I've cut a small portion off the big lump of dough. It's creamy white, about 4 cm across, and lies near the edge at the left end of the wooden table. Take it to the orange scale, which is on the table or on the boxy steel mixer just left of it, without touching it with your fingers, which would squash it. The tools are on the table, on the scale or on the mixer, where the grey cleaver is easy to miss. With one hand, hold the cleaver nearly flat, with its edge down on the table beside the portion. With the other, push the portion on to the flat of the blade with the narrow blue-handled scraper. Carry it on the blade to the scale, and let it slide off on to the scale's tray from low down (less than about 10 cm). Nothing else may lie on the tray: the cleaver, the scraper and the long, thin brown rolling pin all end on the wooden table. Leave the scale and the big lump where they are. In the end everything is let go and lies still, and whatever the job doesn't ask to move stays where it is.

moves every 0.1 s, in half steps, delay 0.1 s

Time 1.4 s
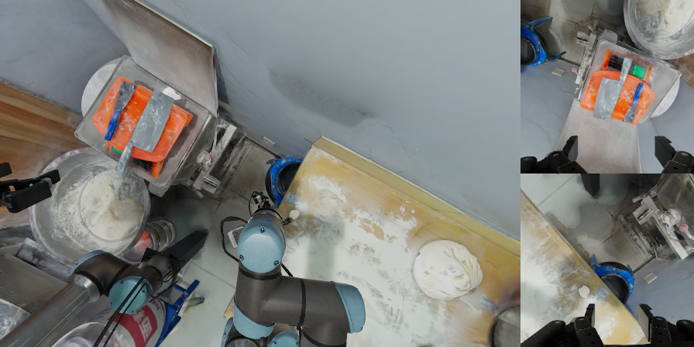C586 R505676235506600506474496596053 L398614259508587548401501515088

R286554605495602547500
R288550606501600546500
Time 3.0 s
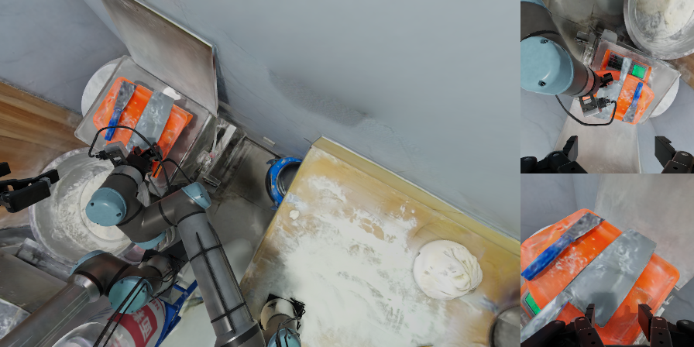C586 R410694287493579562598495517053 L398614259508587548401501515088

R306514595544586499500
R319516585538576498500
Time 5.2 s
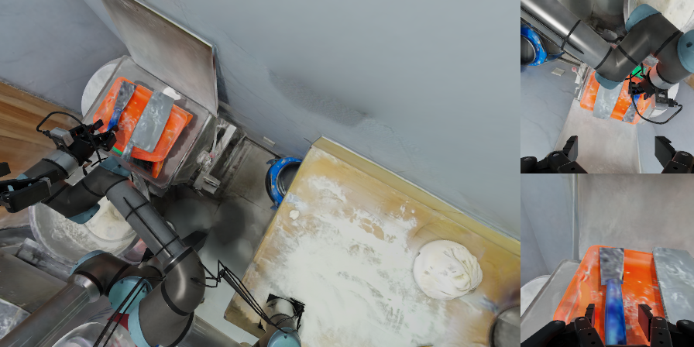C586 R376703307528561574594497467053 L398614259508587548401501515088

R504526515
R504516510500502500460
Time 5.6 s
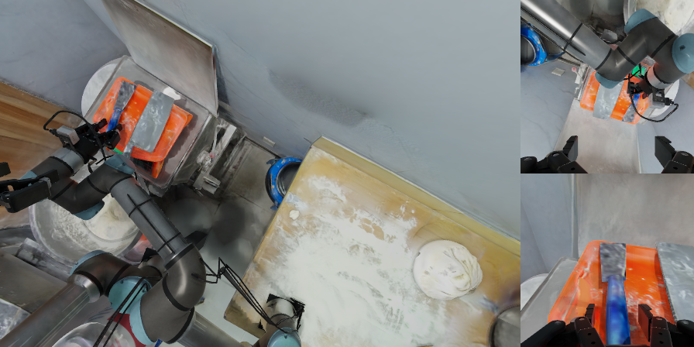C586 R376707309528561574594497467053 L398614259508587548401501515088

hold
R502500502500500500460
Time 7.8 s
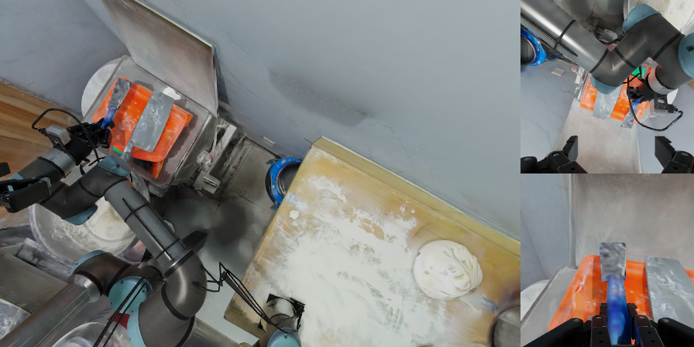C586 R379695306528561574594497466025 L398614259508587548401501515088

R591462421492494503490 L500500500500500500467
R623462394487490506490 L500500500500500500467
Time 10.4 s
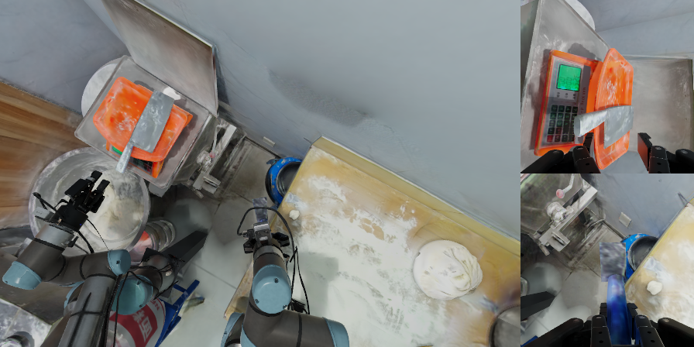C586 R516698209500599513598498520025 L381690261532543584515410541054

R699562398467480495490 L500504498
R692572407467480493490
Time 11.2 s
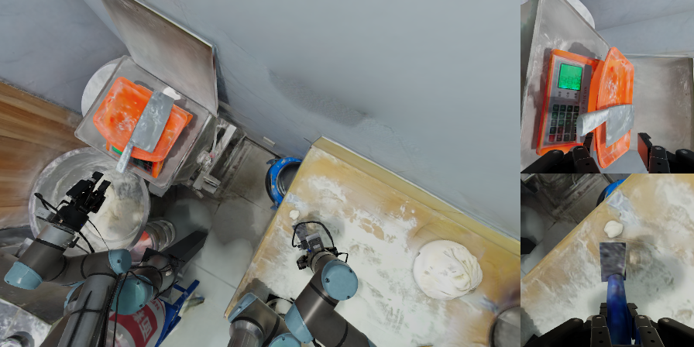C586 R553712192504600492594499534025 L381690261532543584515410541054

R511512494
R506508497
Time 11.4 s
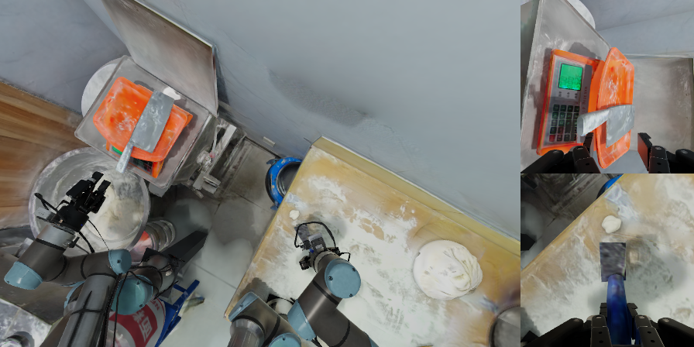C586 R554713192504599491594499534025 L380690261532544584515410541054

R502506498
R500504498
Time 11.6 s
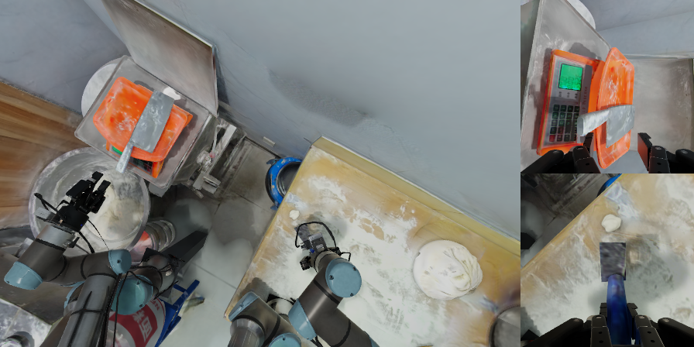C586 R554713192504599491594499535025 L380690261532543584515410541054

hold
hold
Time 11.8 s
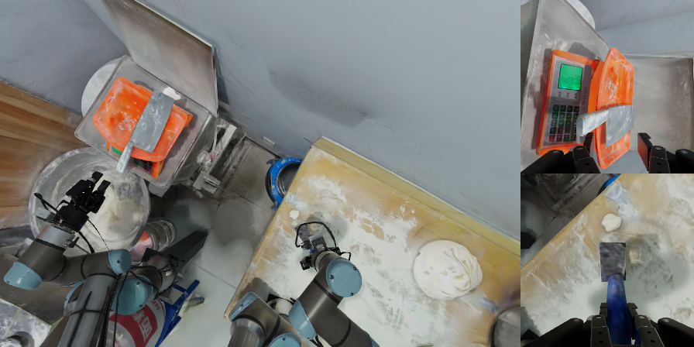C586 R554714192504599490594499535025 L380690261532543584515410541054

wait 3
L500512502504502499500
L501524504508504499500
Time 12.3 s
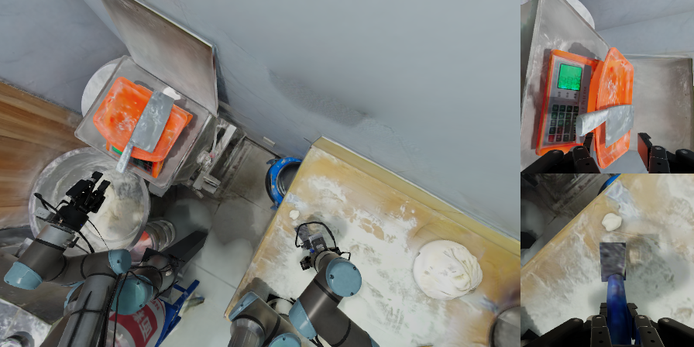C586 R554714191504599490594500535025 L381690261532543584515410540054

L497554509517506495500
L496580513525510492500
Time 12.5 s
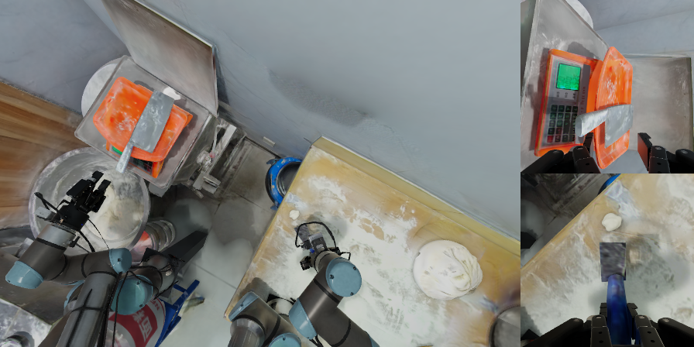C586 R554714191504599490594500535025 L381691262533541585516409538054

L497596519533510489500
L500602524536510486500
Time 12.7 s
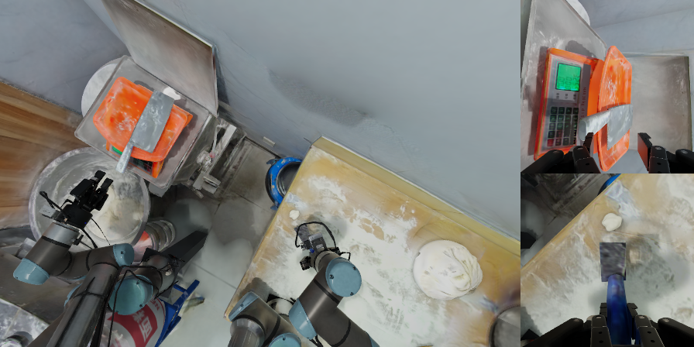C586 R554714191504599490594500535025 L380696263536536586515407532054

L510586535540504486500
L520570548544500485500
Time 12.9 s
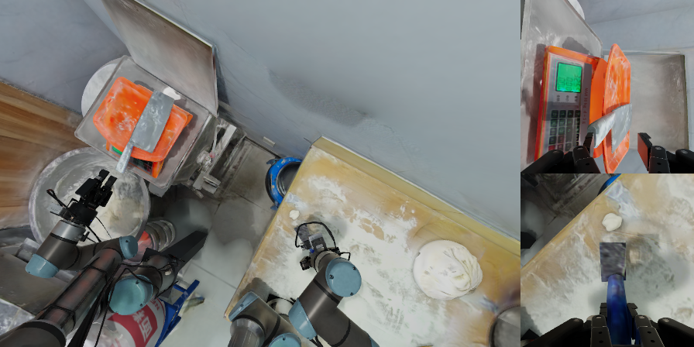C586 R554714191504599490594500535025 L380701265538529588513404526054

L527546556544494485500
L534528563543490487500
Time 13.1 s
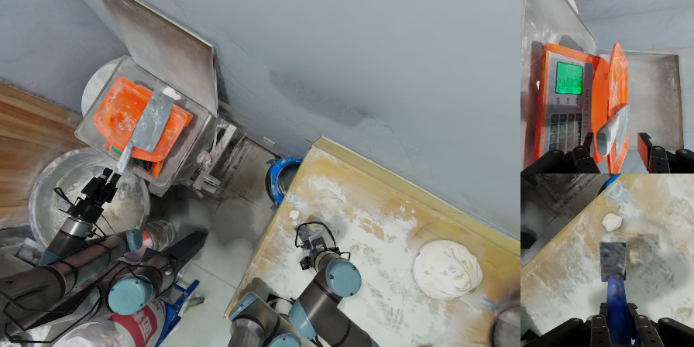C586 R554714191504599490594500535025 L381705268538519590510402517054

L533516558533492489500
L528508550523492492500
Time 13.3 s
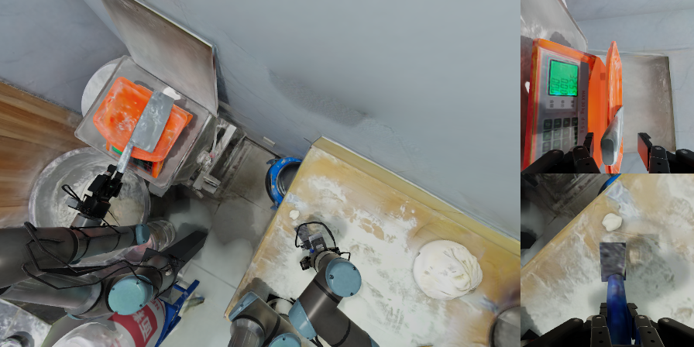C586 R554714191504599490594500535025 L383707272537510592507401508054

L520504535513496494500
L514502526508498497500
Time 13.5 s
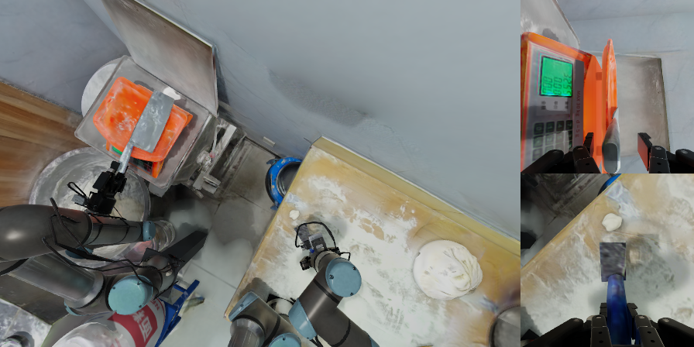C586 R554714191504599490594500535025 L385707274536507593506400505054

L508502515504498497460
L504502510502500500460
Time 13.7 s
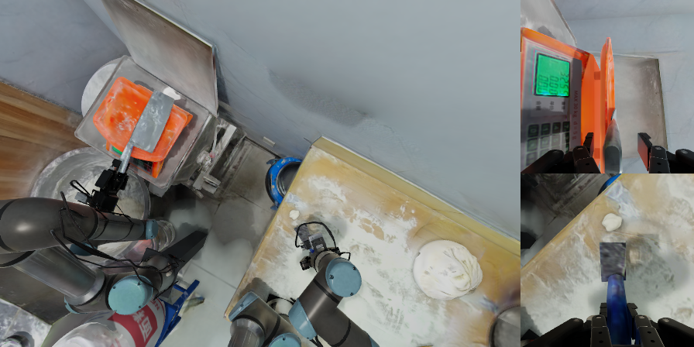C586 R554714191504599490594500535025 L386707276535504593505400503054

L501502504500500500460
hold
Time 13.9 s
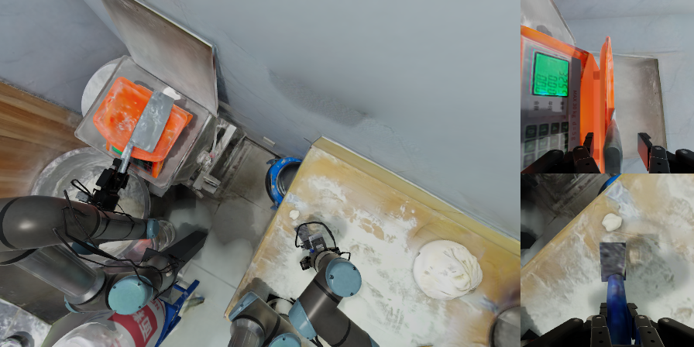C586 R554714191504599490594500535025 L386707277535504593505400502042

L500502500500500500460
L500502500500500500475
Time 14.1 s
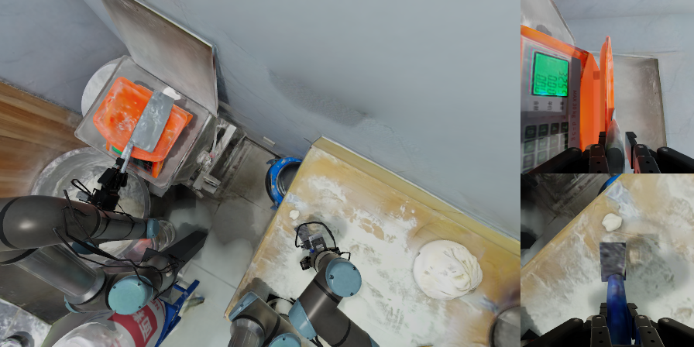C586 R554714191504599490594500535025 L386707277536504593505400502018

L500496500500500500482
L500490500500500500482
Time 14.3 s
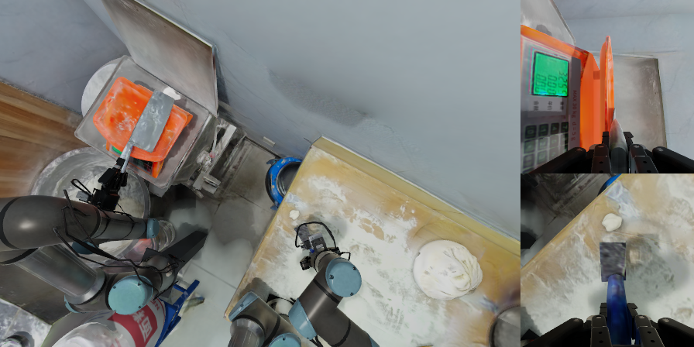C586 R554714191504599490594500535025 L386707277536504593505400502018

L500470500500500500482
L500450500
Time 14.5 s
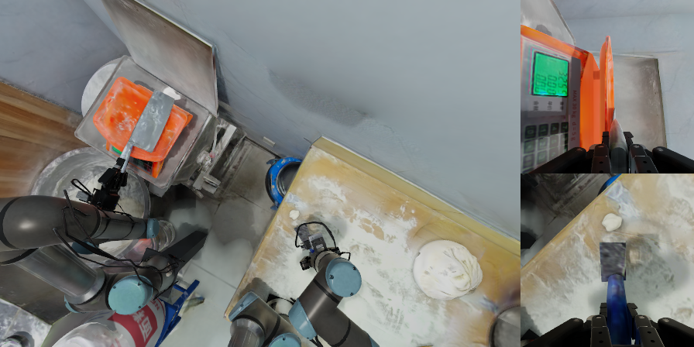C586 R554714191504599490594500535025 L386706277536504593505400502018

L500430498
L500416498
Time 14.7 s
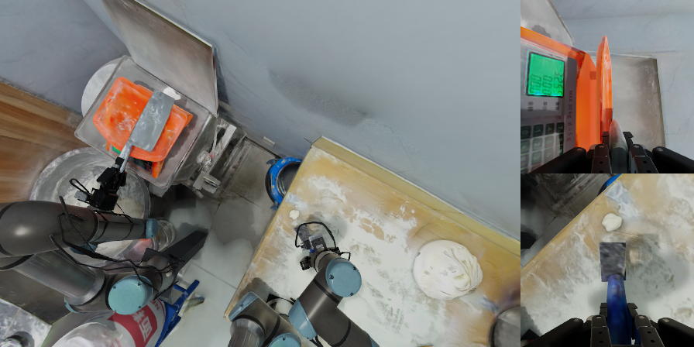C586 R554714191504599490594500535025 L386703277536504593505400502018

L500420498
L500430498
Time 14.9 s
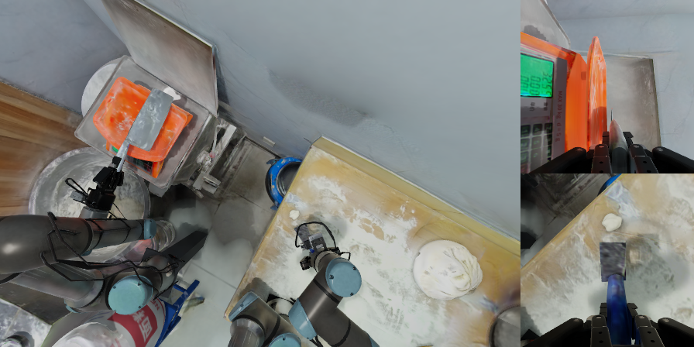C586 R554714192504599490594500535025 L386700277536504593505400502018

L500452498
L500468498
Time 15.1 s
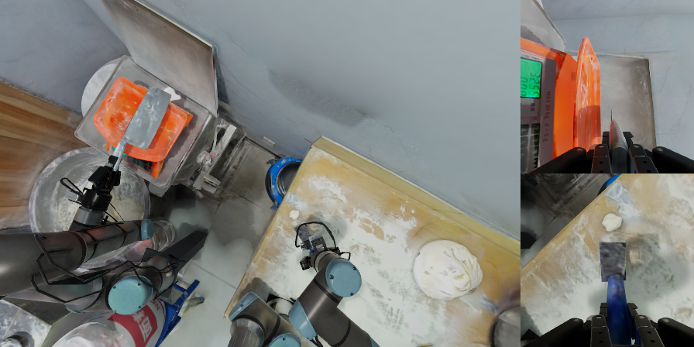C586 R554714192504599490594500535025 L386694277536504593505400502018

L500482498
L500490498
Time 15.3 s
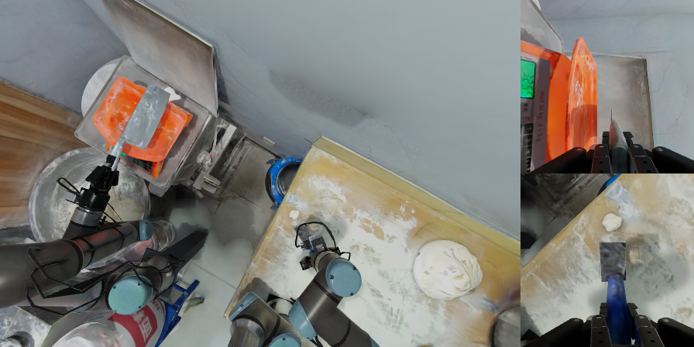C586 R554714192504599490594500535025 L386693277536504593505400502018

L500494498
L500496498
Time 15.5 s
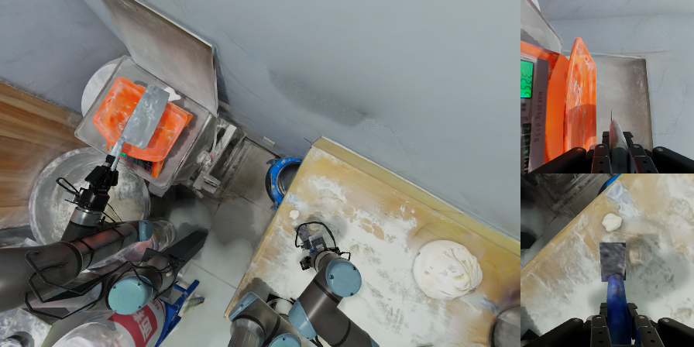C586 R554714192504599490594500535025 L386693277536504593505400502018

hold
hold
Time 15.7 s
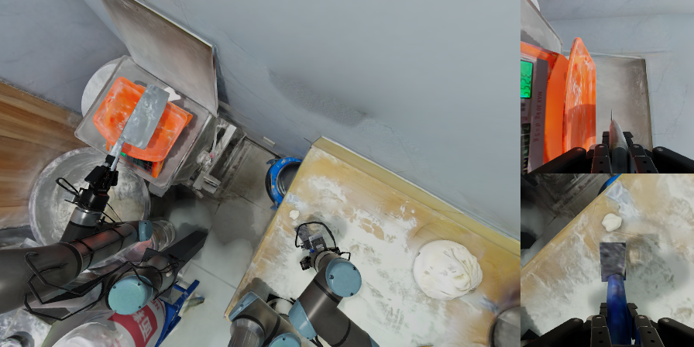C586 R554714192504599490594500535025 L386692277536504593505400502018

hold
hold
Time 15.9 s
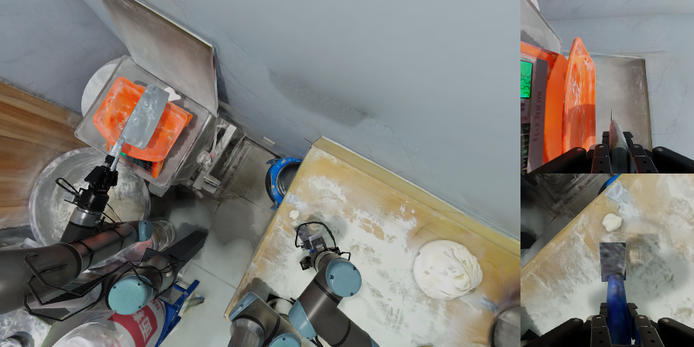C586 R554714192504599490594500535025 L386692277536504593505400502018

hold
L516490499498504500490
L532478497496508503490
L576464496493518505490
L618452494491530509490
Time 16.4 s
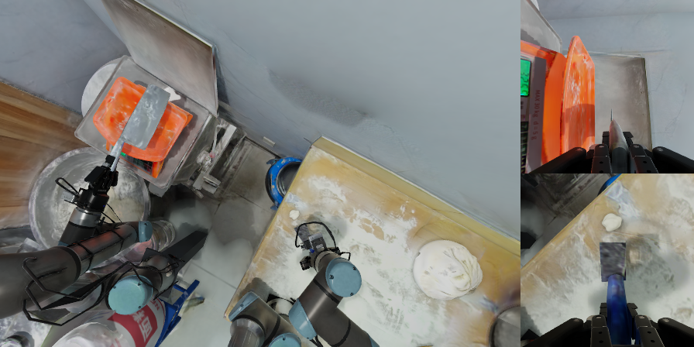C586 R554714192504599490594500535025 L387691277537504593505400503018

L661458493492540511490
L693468490494548513490
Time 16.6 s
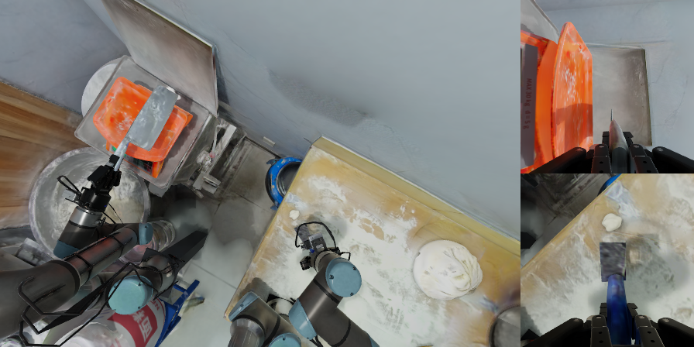C586 R554714192504599490594500535025 L394688277541507591507400504018

L712492485496552513490
L723510479498552512490
